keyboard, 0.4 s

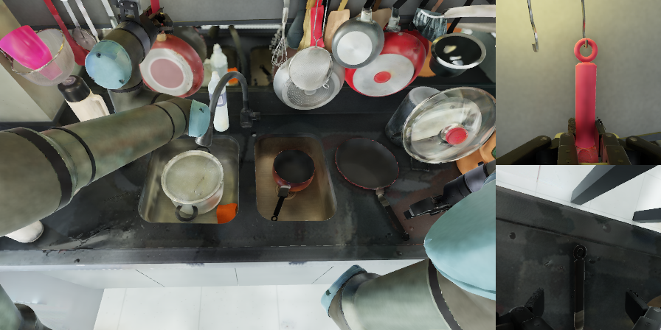R 470 669 280, -26 96 3, -94 -25 -23, 88. L -245 352 719, 6 15 99, 99 9 -7, 22. Camera 922, 0 83 55, 100 0 0

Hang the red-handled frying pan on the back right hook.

L> z20
